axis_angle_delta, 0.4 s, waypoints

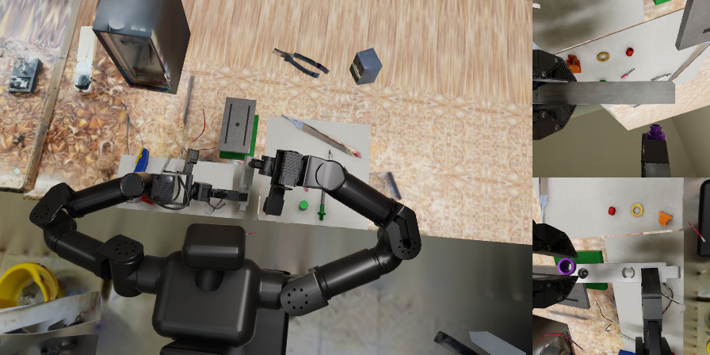R 371 -78 216, 31 37 -88, -3 92 38, 23. L 283 -31 128, 9 -91 -40, -29 -41 86, 26. Camera -20 -146 1445, 28 3 -96, 13 -99 0

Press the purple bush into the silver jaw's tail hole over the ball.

right position: -0.1 0.3 -0.6; rotation: -0.37 -0.89 0.28 1.0; gripper: 0.0
left position: 0.5 -0.6 0.0; rotation: -0.90 -0.41 -0.10 1.7; gripper: 0.0
